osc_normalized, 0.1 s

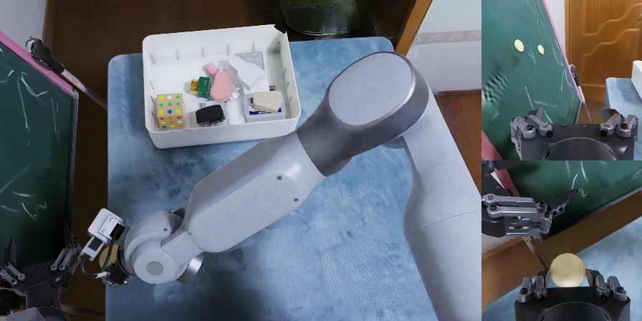R 454 124 57, 35 29 -89, 65 -76 0, 57. L 535 219 132, 94 -13 -30, -14 -99 0, 90. Camera 127 22 1016, 39 -19 -90, -44 -90 0

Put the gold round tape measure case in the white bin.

[0.029, -0.069, 0.077, -0.001, -0.004, -0.032, 0.65, 0.000, 0.000, 0.000, 0.000, 0.000, 0.000, -1.00]
